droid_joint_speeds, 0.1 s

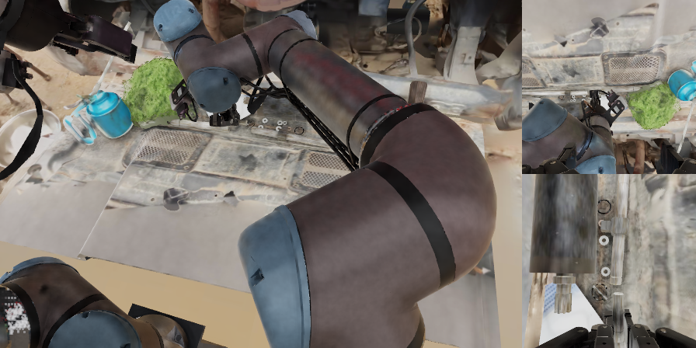R joints 131 -41 60 -109 -97 -50, 528 297 87, 8 -8 -99, -100 -5 -8, 13. L joints 72 -126 112 -102 -82 -14, 373 360 445, 47 -2 -88, 2 100 0, 87. Camera 76 2 787, 41 24 -88, 27 -95 -13

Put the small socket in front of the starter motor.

[-0.02, 0.11, -0.09, 0.08, 0.05, -0.02, 1.00, 0.00, 0.00, 0.00, 0.00, 0.00, 0.00, 0.00]
